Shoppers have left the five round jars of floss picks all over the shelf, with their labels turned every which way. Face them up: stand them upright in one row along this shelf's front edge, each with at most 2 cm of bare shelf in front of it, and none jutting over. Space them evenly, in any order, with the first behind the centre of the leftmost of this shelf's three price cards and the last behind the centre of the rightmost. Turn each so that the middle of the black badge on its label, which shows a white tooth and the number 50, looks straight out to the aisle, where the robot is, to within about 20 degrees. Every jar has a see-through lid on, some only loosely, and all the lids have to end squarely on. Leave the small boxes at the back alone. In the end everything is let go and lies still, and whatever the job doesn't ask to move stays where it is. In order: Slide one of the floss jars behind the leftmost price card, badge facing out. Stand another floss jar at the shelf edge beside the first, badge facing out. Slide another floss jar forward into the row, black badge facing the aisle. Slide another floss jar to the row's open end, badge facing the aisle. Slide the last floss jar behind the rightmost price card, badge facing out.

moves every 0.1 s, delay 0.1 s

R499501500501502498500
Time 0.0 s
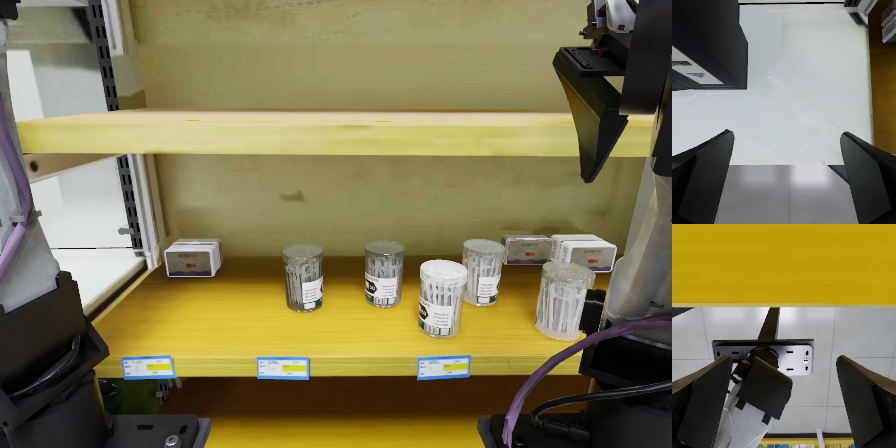C518 R573514343501587550600501496087 L376517366501558582600499499087

R497502501501505496500
R490504501503506494500
R483506501505507494500
R480507500507505495500
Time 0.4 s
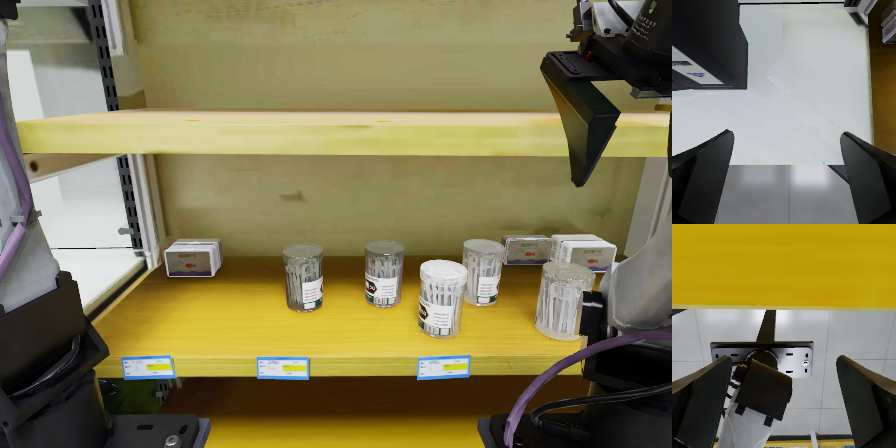C518 R570515343503586551600497500087 L376517366501558582600499499087

R480508501508504496500
R483509502509503497500
R484509503511502498500
R487510503512503500500
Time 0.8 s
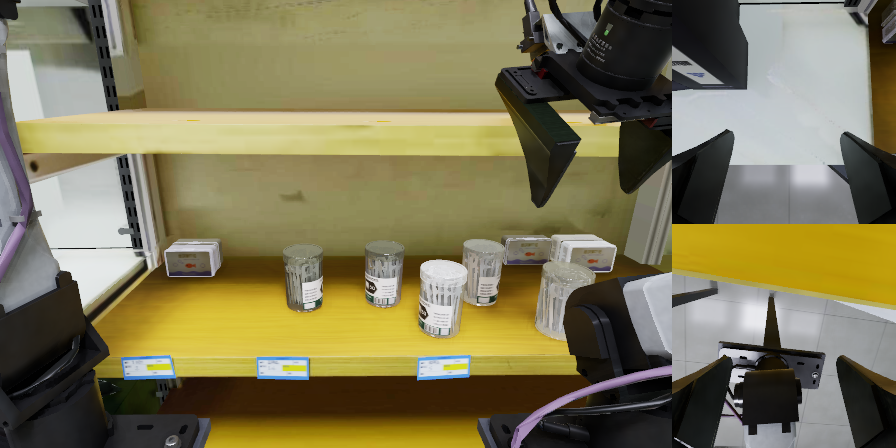C518 R558519341498583556598492515087 L376517366501558582600499499087

R487510504513502501500
R488511506513502502500
R488511507514501503500
R486514510516501505500
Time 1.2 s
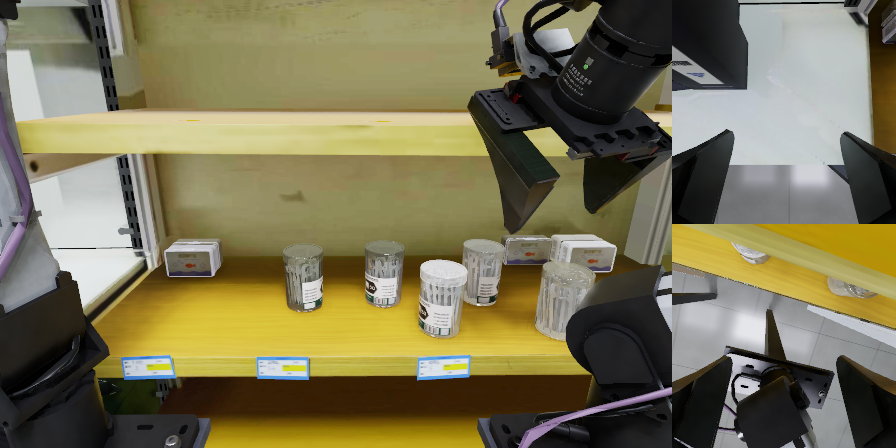C518 R552524340490579561596491527087 L376517366501558582600499499087

R483517512518499506500
R477524514520498507500
R471529515522497508500
R469534515520500507500
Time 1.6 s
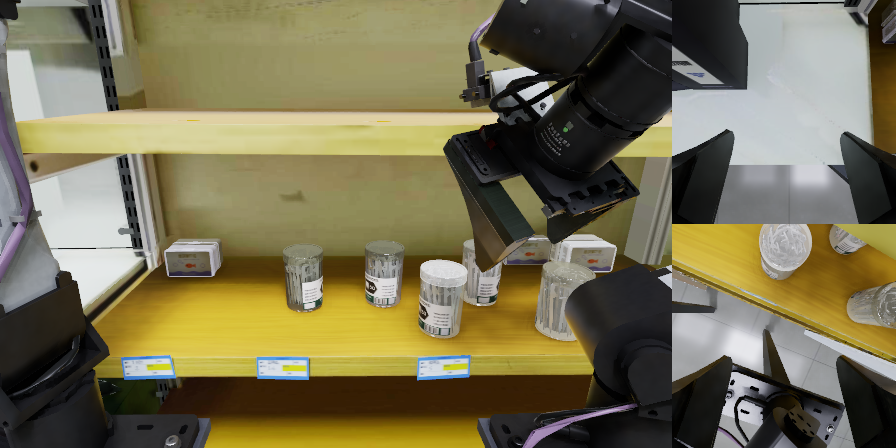C518 R545534340481570568591488539087 L376517366501558582600499499087

R469536516517503508500
R476536517513508508500
R480536516509510507500
R488534515503512507500
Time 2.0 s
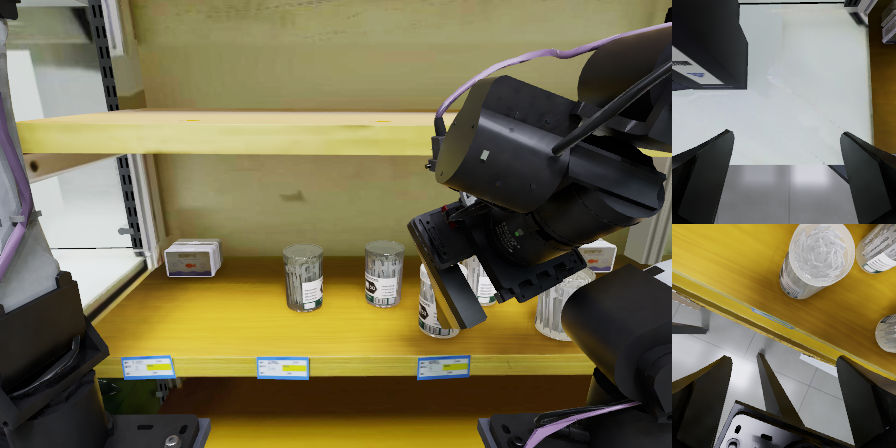C518 R538549343479562576591484539087 L376517366501558582600499499087

R494533515498515508500
R502527516494519510500
R505522515491520510500
R506513515491520511500
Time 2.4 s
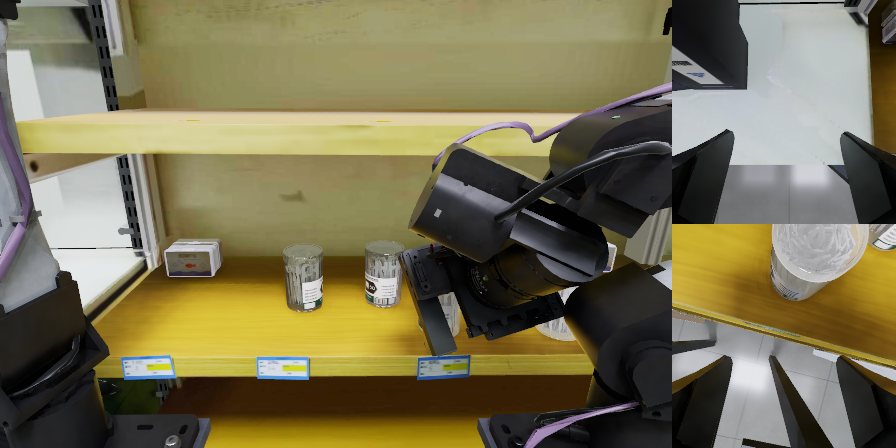C518 R539560347490563577598491520087 L376517366501558582600499499087

R505507514491519511500
R508504511494515507500
R512502508497513503500
R508500505499507501500
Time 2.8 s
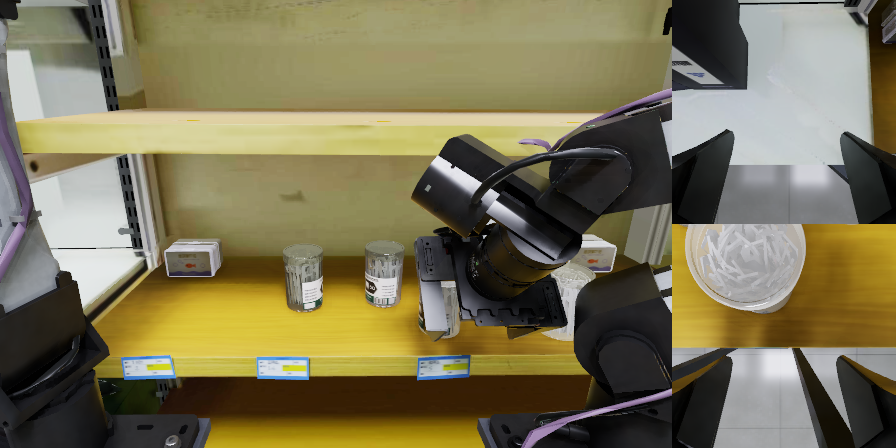C518 R543563352503569572600502494087 L376517366501558582600499499087

R504499503
hold
hold
hold
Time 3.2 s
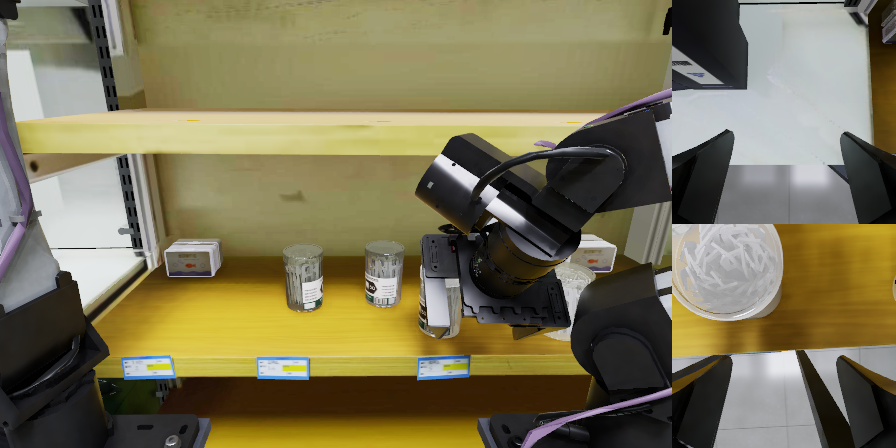C518 R544563352505570572600502492087 L376517366501558582600499499087

hold
R493496512507502502500
R486492523514505504500
R478489537524509506500
R473486547533512508500
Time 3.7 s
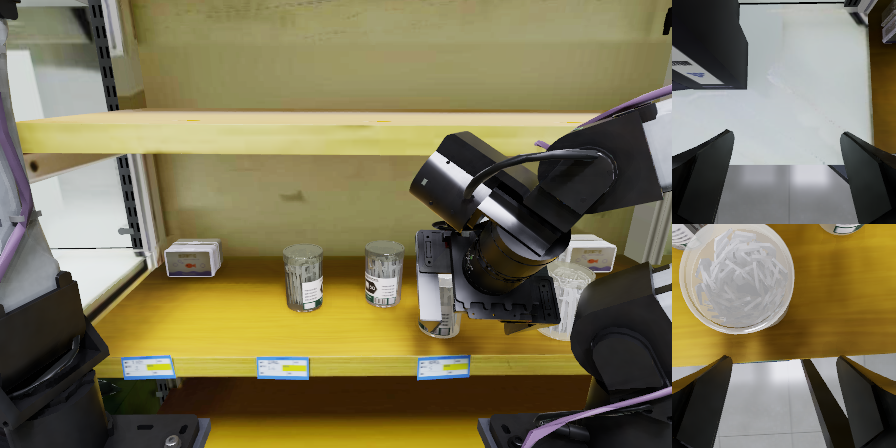C518 R542563355505566575599504490087 L376517366501558582600499499087

R478488545535513505500
R485486542535514504500
R494486534530513502500
R501488526525512501500
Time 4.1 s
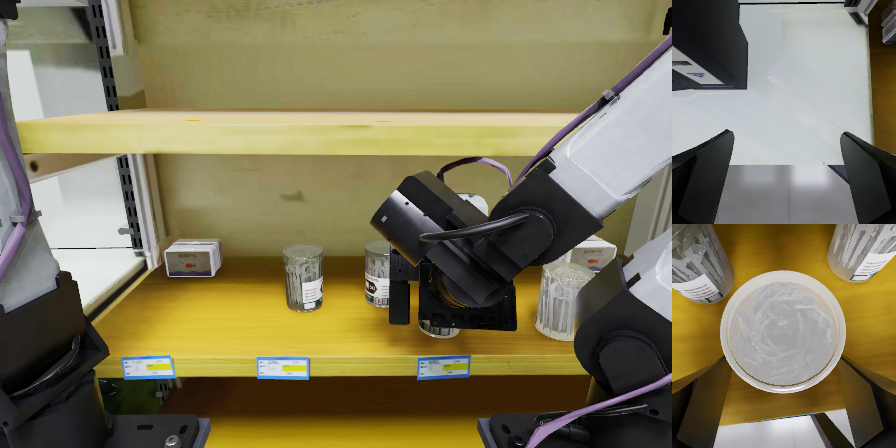C518 R537566365514547587599502483087 L376517366501558582600499499087

R503486519521511501500
R505487515518510501500
R506493508512508499500
R509500502506505496500
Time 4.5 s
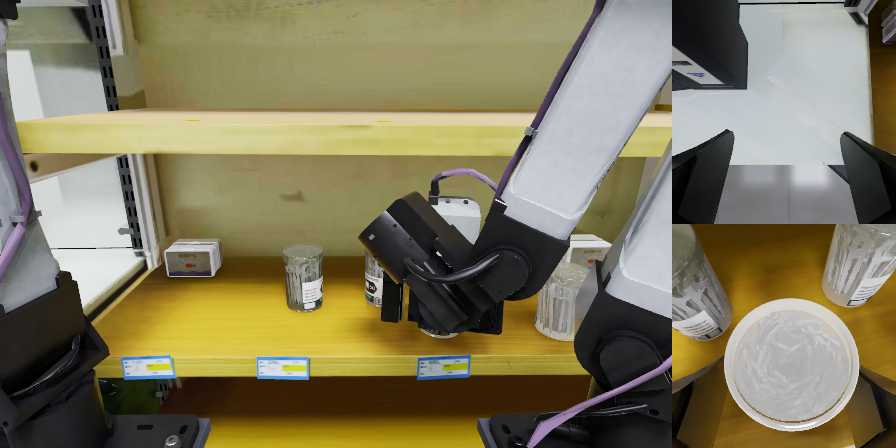C518 R537566371522532592597504476087 L376517366501558582600499499087

R508500500503504496500
R507499499503503497500
R506498499503503498500
R506498499503502498500
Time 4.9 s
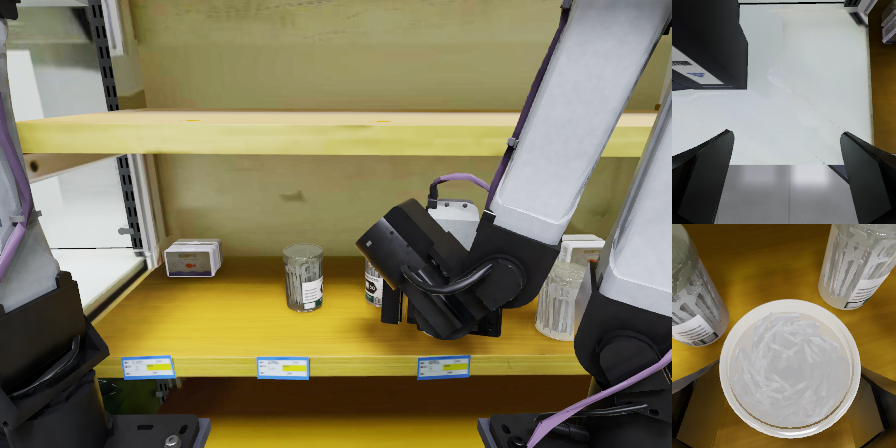C518 R538567371524530592596503474087 L376517366501558582600499499087

R506497499503502498500
R506498499502502498500
R506499498501502497500
R505500498
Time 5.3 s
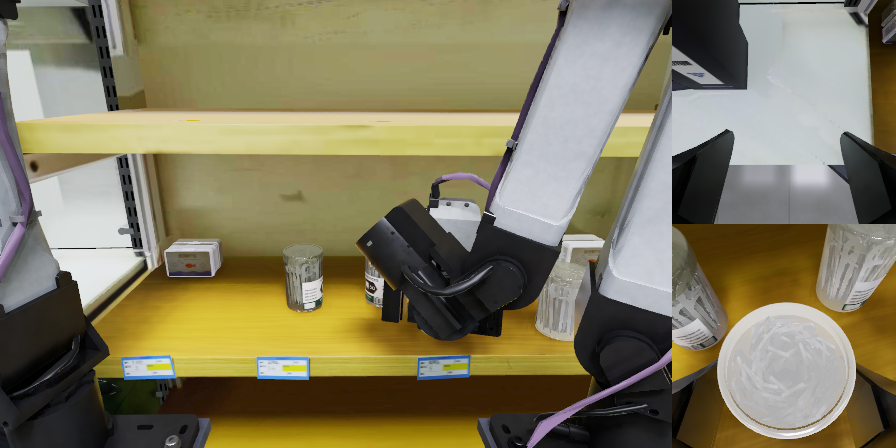C518 R538566371525529592596503473087 L376517366501558582600499499087

R503501498
R502502498
R502502498
R502502498
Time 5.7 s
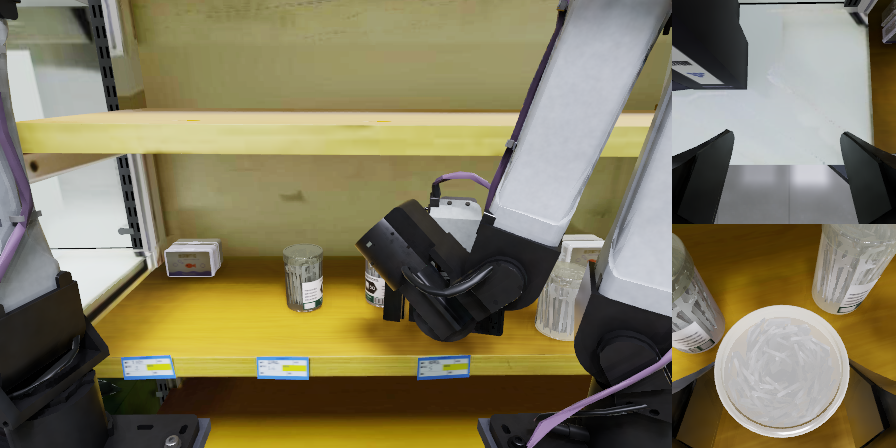C518 R539566371527527592596502472087 L376517366501558582600499499087

R501502498
hold
hold
hold
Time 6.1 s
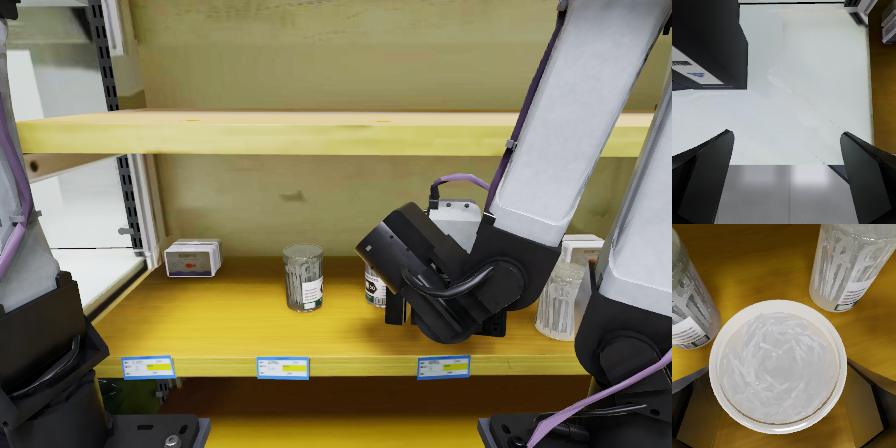C518 R539566371527528592596500472087 L376517366501558582600499499087

hold
hold
R498499501501500501460
R498499501501500502460
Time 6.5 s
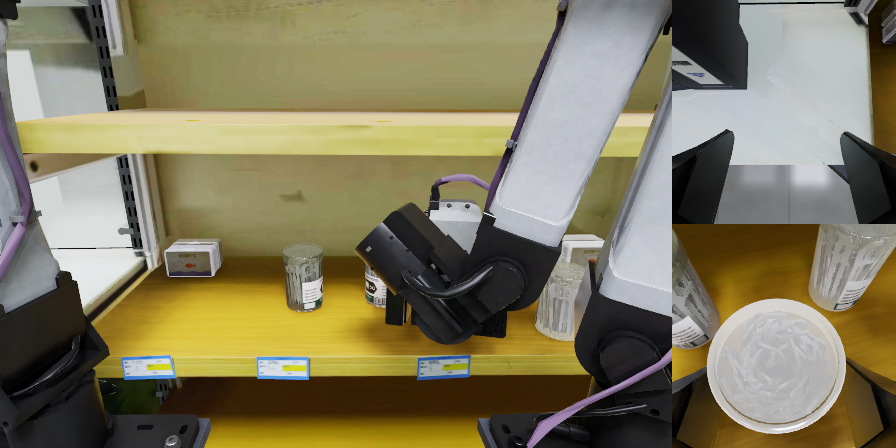C518 R540567371527528592596500472080 L376517366501558582600499499087

R501498500500500500473
R505497499499500498489
R489492500500495499489
R473488502500490501489
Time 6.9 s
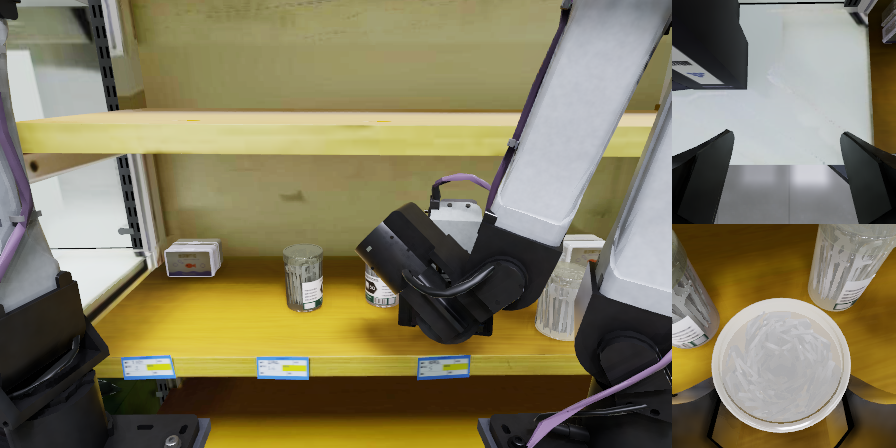C518 R540566370527528592596501472057 L376517366501558582600499499087

R449487503501482503490
R430486504502476504490
R417487504502472506490
R414488502502471506490
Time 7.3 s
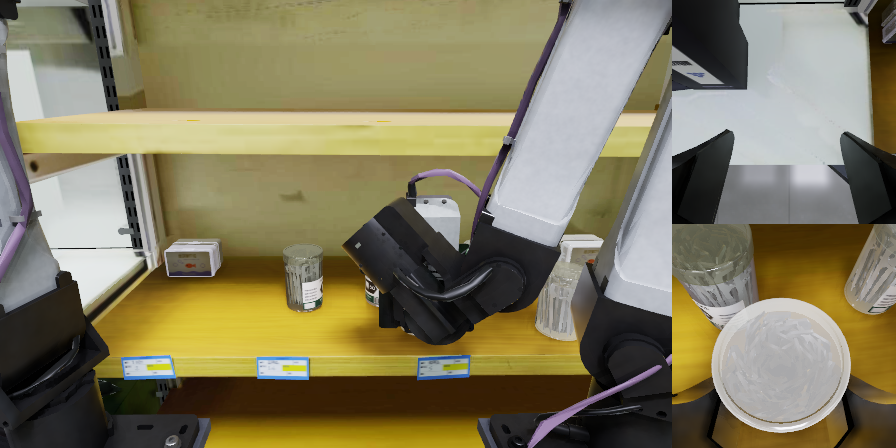C518 R526565369509528596600498492057 L376517366501558582600499499087

R413487500502471506490
R411486498502470506490
R411486497502469506490
R412487495502468506490
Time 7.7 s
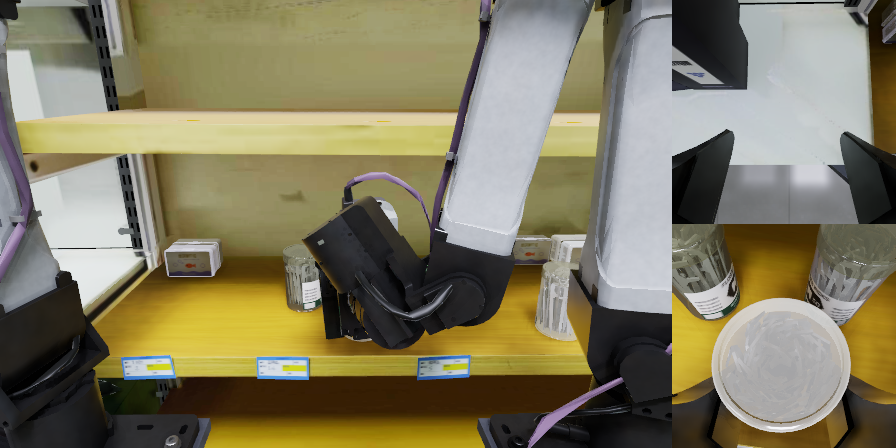C518 R505566368484530594598498518057 L376517366501558582600499499087

R413488493502466506490
R412488492501465506490
R413489491501464505490
R414490490501464504490
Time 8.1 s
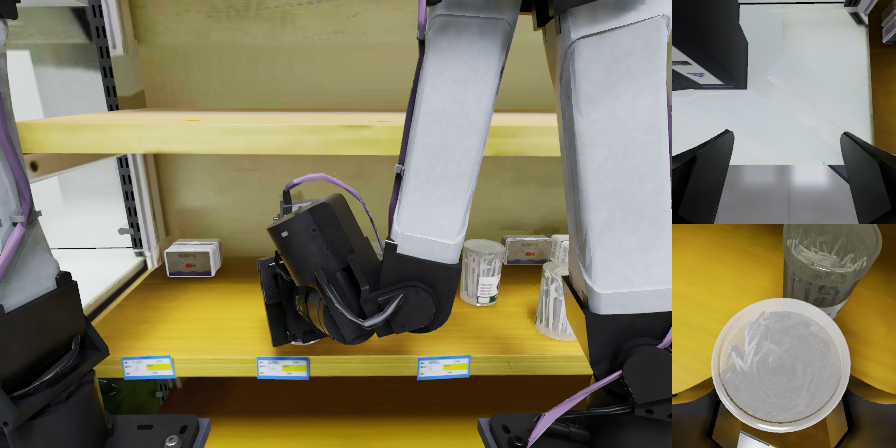C518 R487566367462531587591498541057 L376517366501558582600499499087

R417492488501463503490
R419494487500463503490
R423497485500462502490
R426499485499463500490
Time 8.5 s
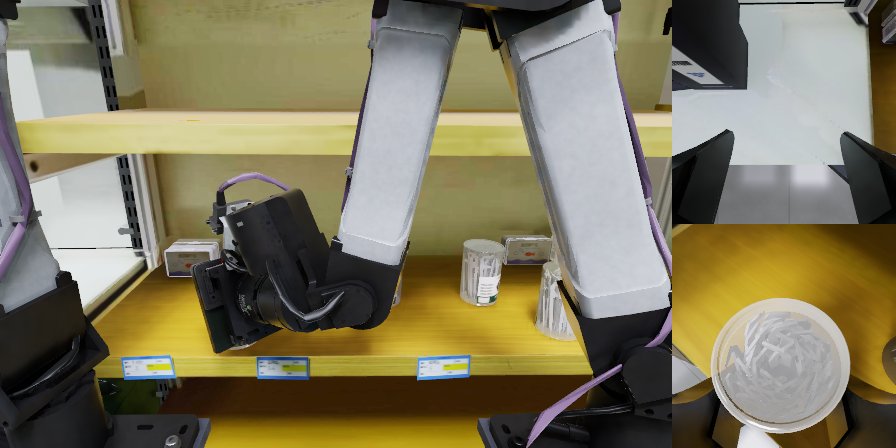C518 R466566365437531571575500566057 L376517366501558582600499499087

R436500489500467501490
R444501492501471502490
R460502496501480503490
R472503500501488503490
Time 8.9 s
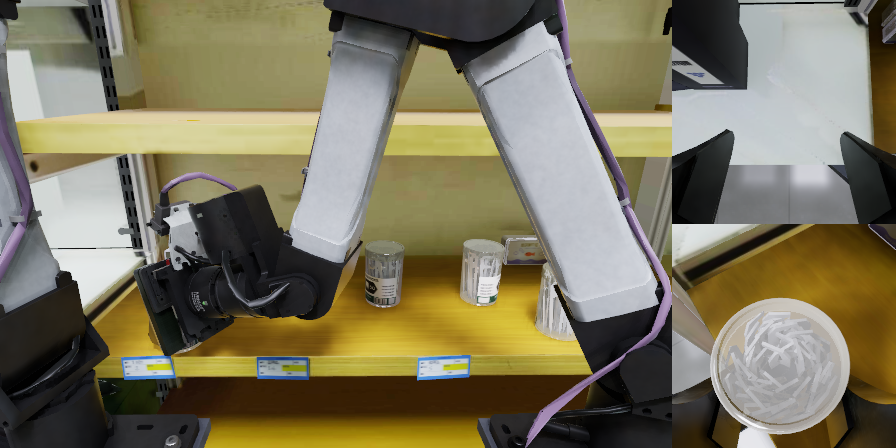C518 R447566363420531552555502584057 L376517366501558582600499499087

R483503500501492502490
R488503501501494502490
R491503500501494501490
R492503500501494501490
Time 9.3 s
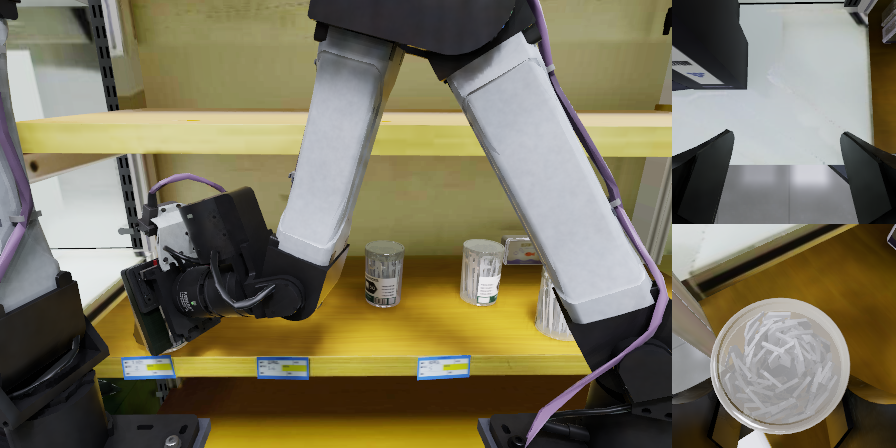C518 R444566363419530550553503585056 L376517366501558582600499499087

R492503500501494501490
R492503500501494501490
R493503500500495500490
R496503499500496500490
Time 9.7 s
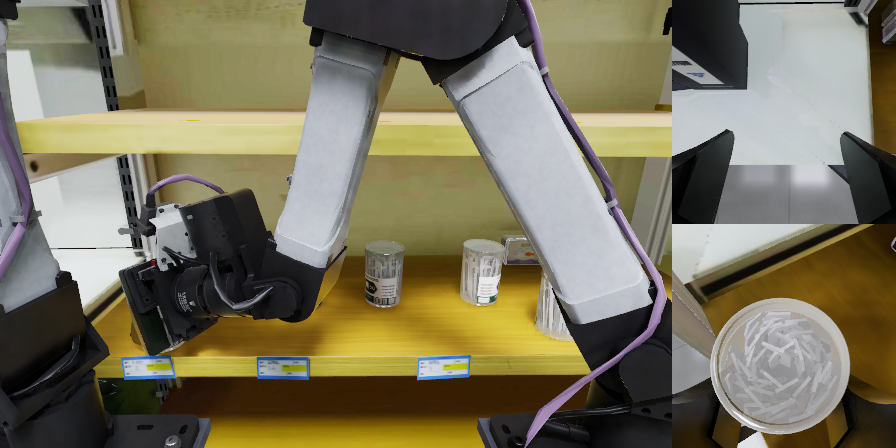C518 R443566364417528548551503586056 L376517366501558582600499499087

R499503499
R500503499
R501503499
R501503499
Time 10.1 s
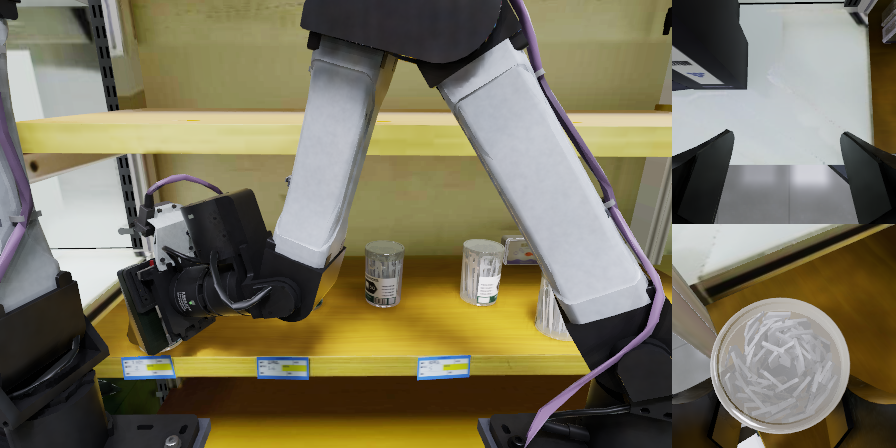C518 R442566364416528546549503587056 L376517366501558582600499499087

R501503499
R501503499
R501503499
R501503499
R501503499
R501503500
R504504499498502498532
R507505498498503498532
R525504495494513496523
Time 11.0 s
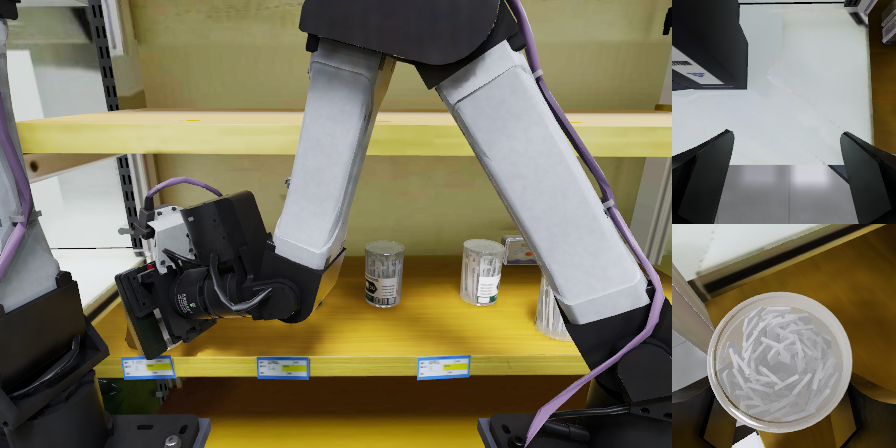C518 R443568363416529546549503587075 L376517366501558582600499499087

R542500493492523495500
R563501491489531493500
R575501492488535492500
R580501500490537492500
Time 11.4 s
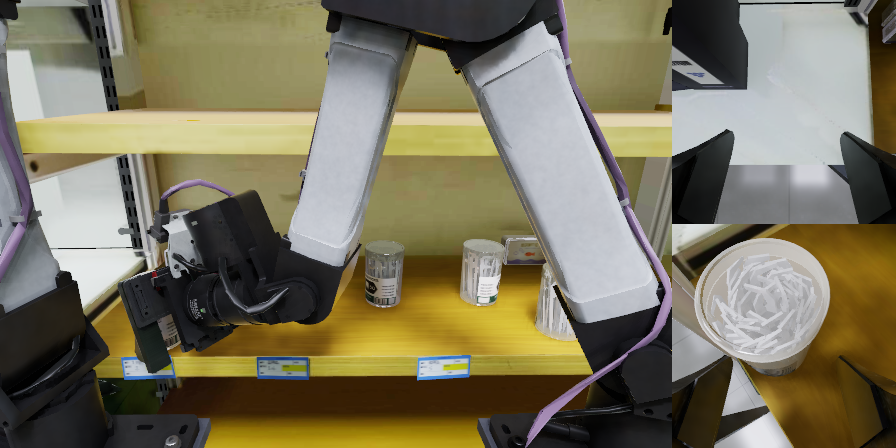C518 R455568359428538558564506576087 L376517366501558582600499499087

R582500505492539493500
R583499508494539494500
R584498509495538495500
R585497510497538496500
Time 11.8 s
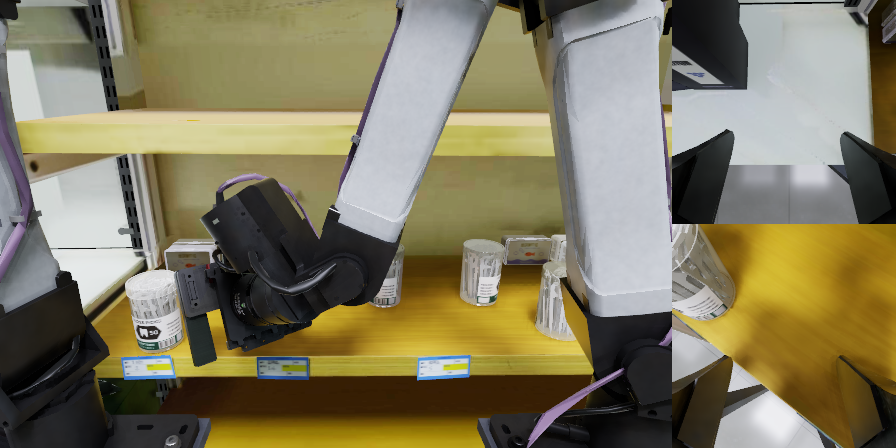C518 R475568360452548574586507551087 L376517366501558582600499499087

R585496511499538496500
R585495511501537497500
R585494510502536497500
R585492509503536498500
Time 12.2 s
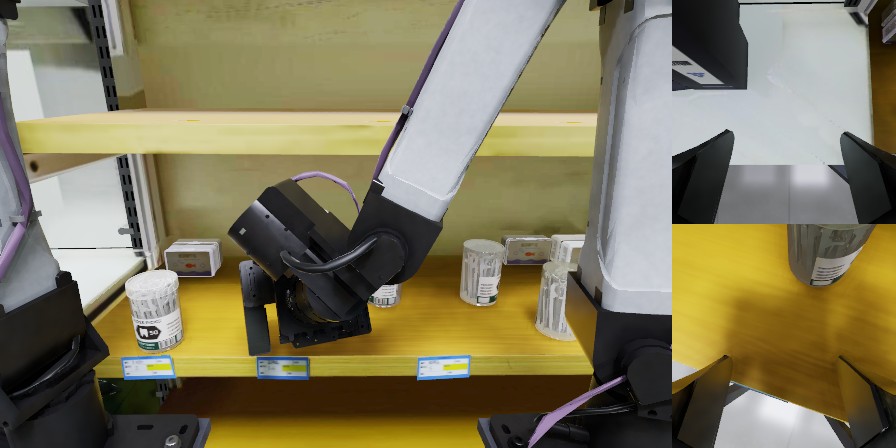C518 R496569361479552583597504523087 L376517366501558582600499499087

R584491509504535499500
R583490508506535499500
R583489507507534498500
R581487505508534498500
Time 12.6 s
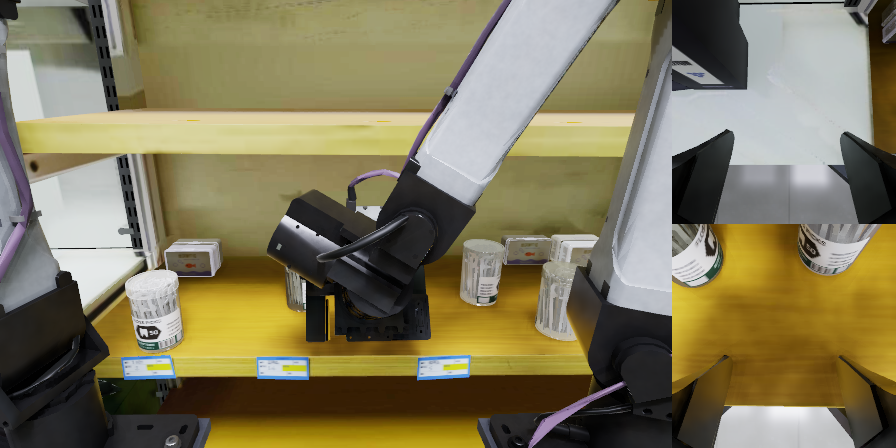C518 R516569362507554584600502491087 L376517366501558582600499499087

R581487503508533497500
R581485501509533497500
R582484499509533496500
R580483496510534495500
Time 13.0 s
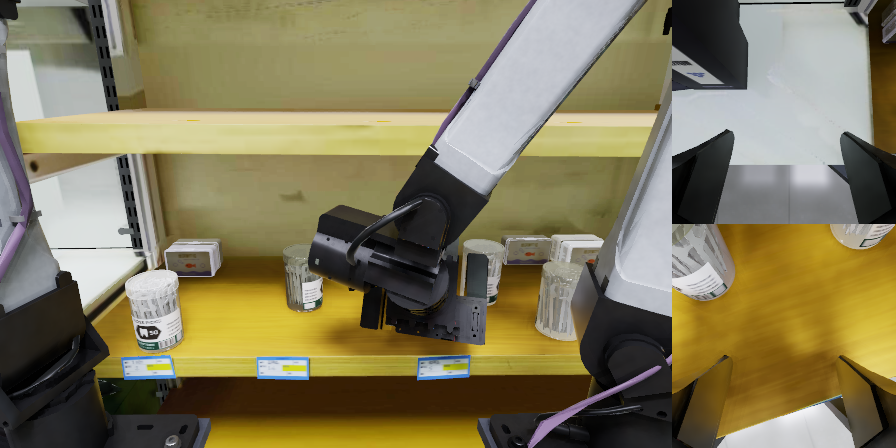C518 R537569363535553577591500458087 L376517366501558582600499499087

R577481495510534495500
R567481494510529494500
R559481494510525494500
R541484496509516495500
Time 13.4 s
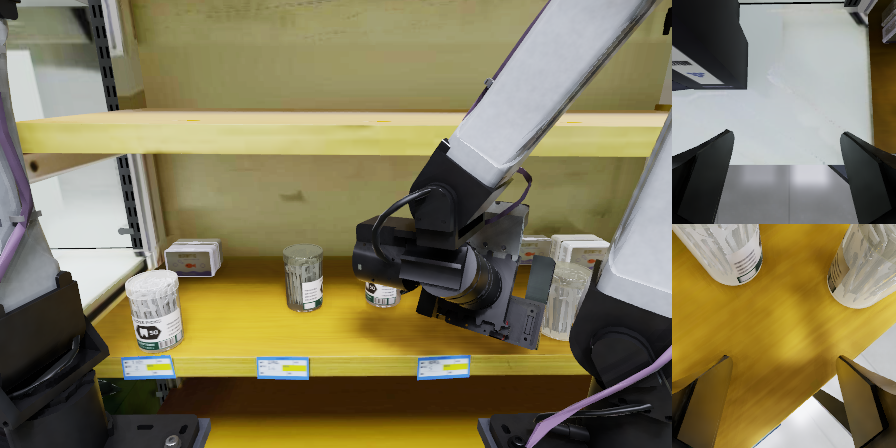C518 R554568361558550564574500433087 L376517366501558582600499499087

R528486499507510496500
R517486501507505496500
R513486502506502496500
R511486502506501496500
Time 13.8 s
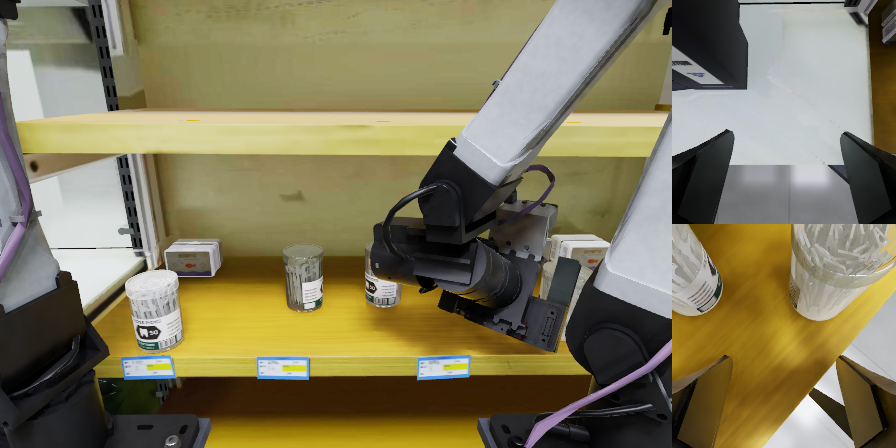C518 R560567360566549557565500424087 L376517366501558582600499499087

R510486502506501495500
R509486502506500495500
R509486502506500495500
R508488502506500496500
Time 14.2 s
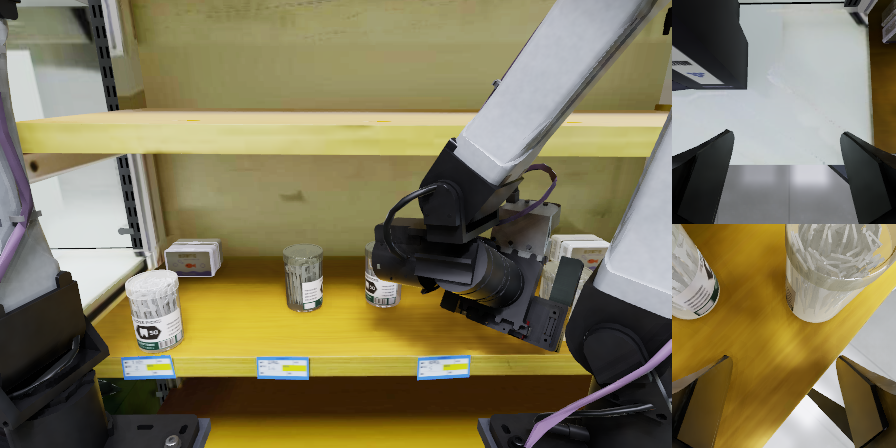C518 R561566360567548557565500424087 L376517366501558582600499499087

R506491502504500497500
R505495500502500497500
R503498499
R502500499
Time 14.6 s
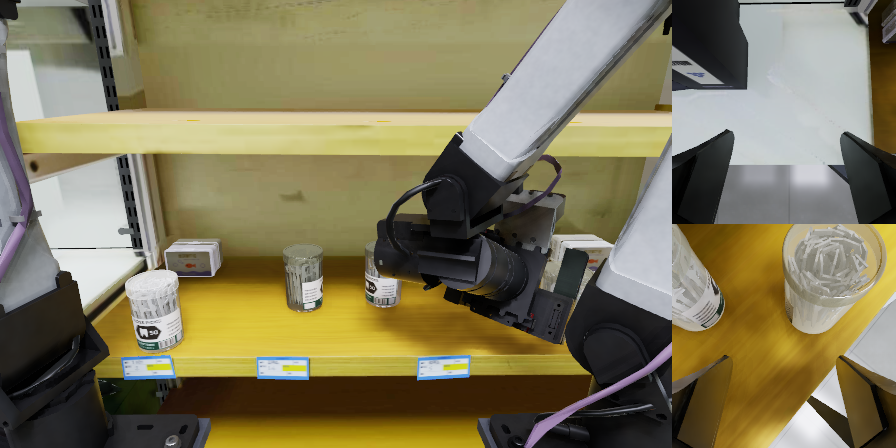C518 R562564361568544559565502424087 L376517366501558582600499499087

hold
R500502499
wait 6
R505501504502500499500
R510501508504501498500
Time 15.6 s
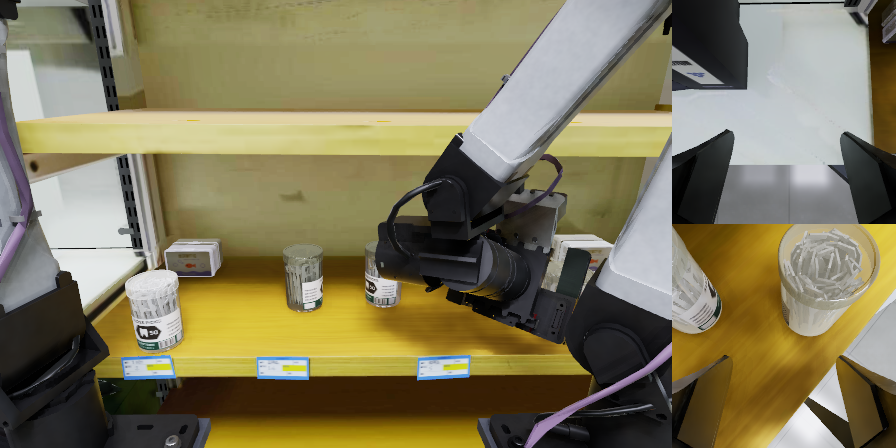C518 R563564361569543559565501424087 L376517366501558582600499499087

R523499516509505494500
R529496525513507492500
R529495524513508493500
R523495522511508494500
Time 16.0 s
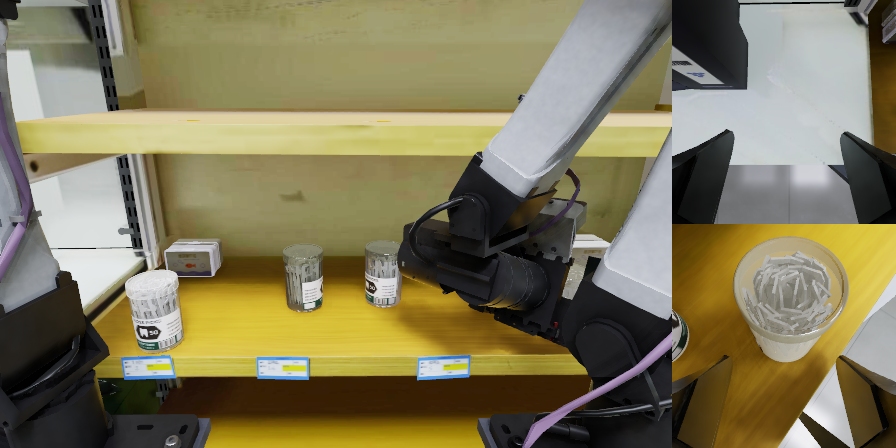C518 R572567361576536553558498418087 L376517366501558582600499499087

R514492523510506496500
R511492522509506496500
R509495515506504497500
R507497509504504499500
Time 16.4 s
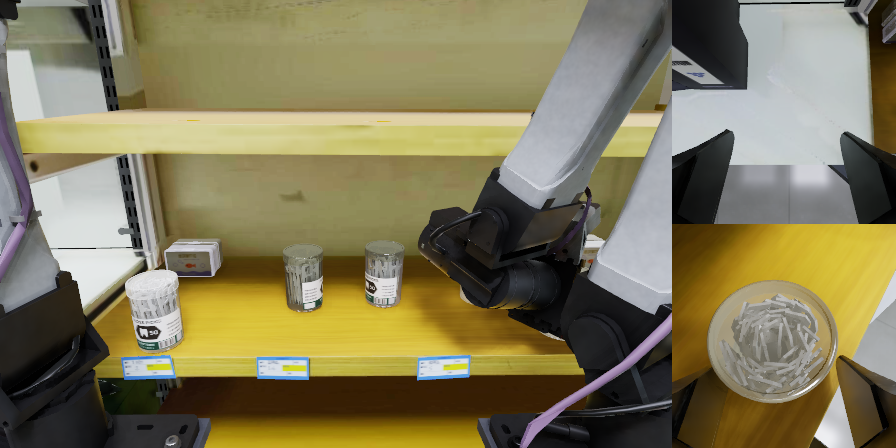C518 R579567365583529548550500413087 L376517366501558582600499499087

R503497507504502500500
R501496507504501500500
R499496507504500500500
R499496507503500500500
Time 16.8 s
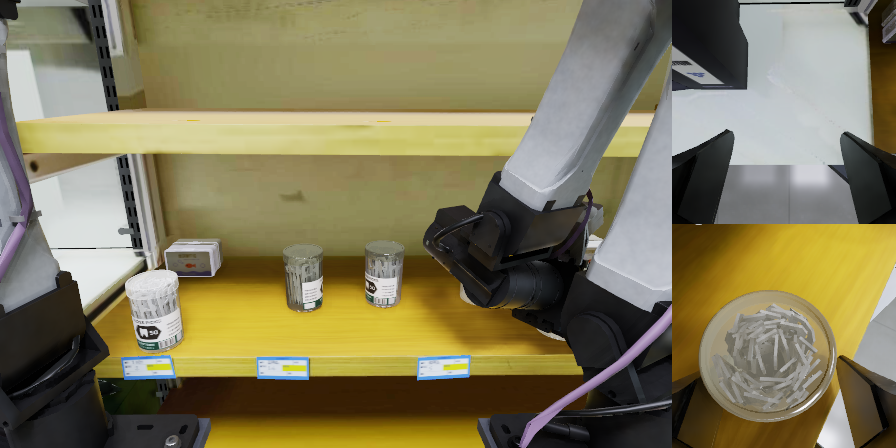C518 R580567365584529546549499413087 L376517366501558582600499499087

R500496506503500500500
R499496506503500500500
R499497505503500500500
R499497504
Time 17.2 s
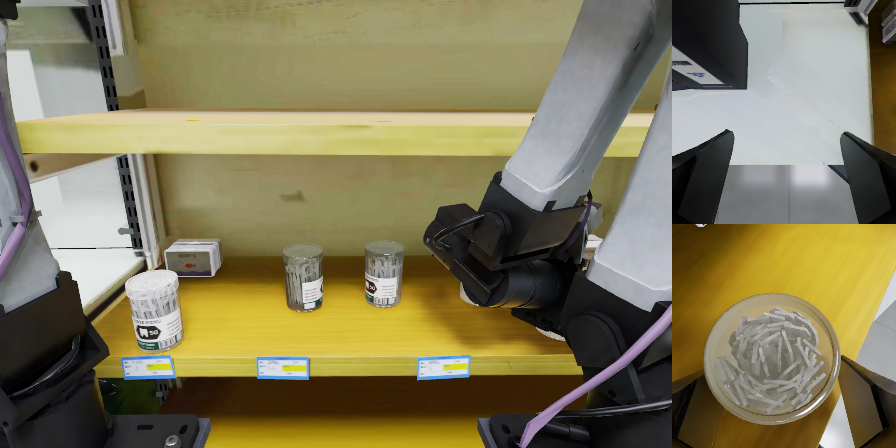C518 R580567365584529547549500413087 L376517366501558582600499499087

R500498503
R500499502
hold
hold
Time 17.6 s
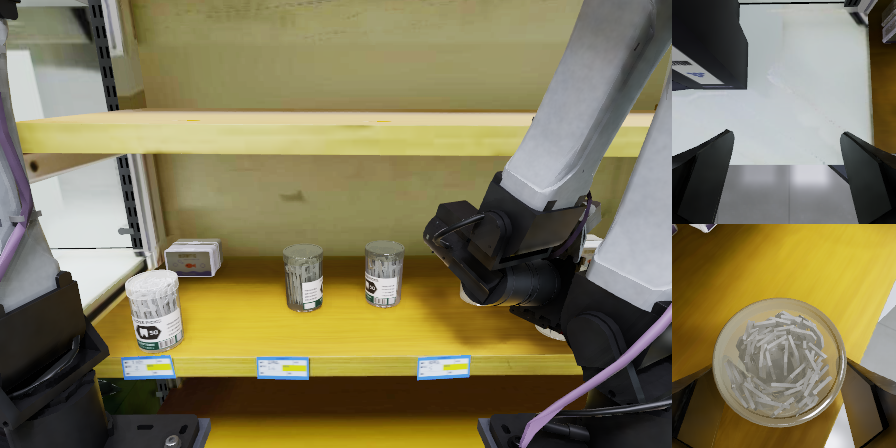C518 R580566366584528547549502413087 L376517366501558582600499499087

hold
hold
R500500500500500500460
R500501500501500500460
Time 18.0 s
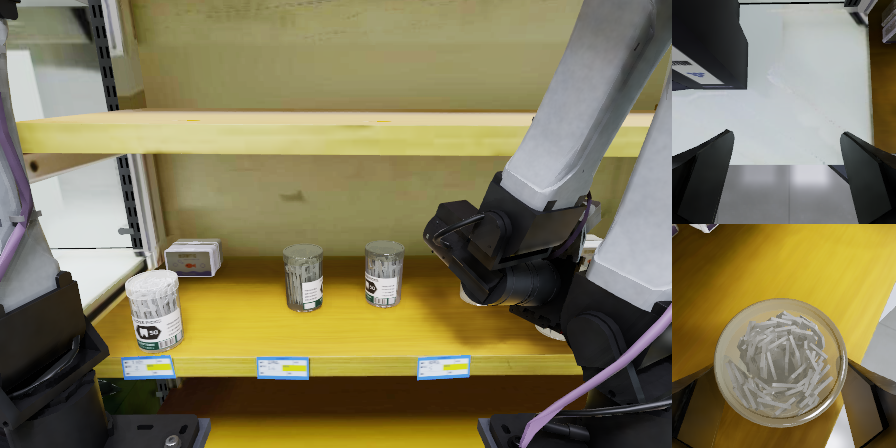C518 R580566366584528547549502413072 L376517366501558582600499499087

R501498498499500499473
R502495496497501498489
R490494500497493499489
R478491505498485500489
